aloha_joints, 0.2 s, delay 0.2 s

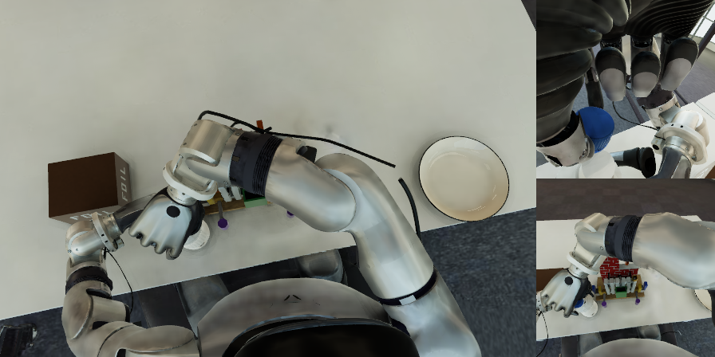R joints -116 7 104 45 -43 -58 -48, 168 159 176, 11 14 -98, 84 -54 2, 29, tips -6 -70 137, -7 -113 137, 3 -76 82, 19 -75 79, 34 -83 75. L joints -8 44 -23 56 -31 -78 -65, 188 179 66, -44 -69 -57, 78 -61 13, 68, tips -16 58 136, -16 140 130, 1 81 78, 15 83 79, 31 83 74. Camera 83 26 718, 28 -2 -96, -8 -100 0
[-0.148, 0.765, -0.401, 0.981, -0.534, -1.363, -1.139, 0.79, -0.016, 0.058, 0.136, -0.016, 0.140, 0.130, 0.001, 0.081, 0.078, 0.015, 0.083, 0.079, 0.031, 0.083, 0.074, -2.027, 0.126, 1.810, 0.787, -0.746, -1.010, -0.840, 0.35, -0.006, -0.070, 0.137, -0.007, -0.113, 0.137, 0.003, -0.076, 0.082, 0.019, -0.075, 0.079, 0.034, -0.083, 0.075]

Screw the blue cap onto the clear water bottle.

[-0.148, 0.765, -0.401, 0.981, -0.534, -1.363, -1.139, 0.84, -0.016, 0.058, 0.136, -0.016, 0.140, 0.130, 0.001, 0.081, 0.078, 0.015, 0.083, 0.079, 0.031, 0.083, 0.074, -2.006, 0.287, 1.894, 1.077, -0.918, -1.079, -1.113, 0.18, -0.007, -0.070, 0.137, -0.007, -0.113, 0.137, 0.003, -0.076, 0.082, 0.019, -0.075, 0.079, 0.034, -0.083, 0.075]
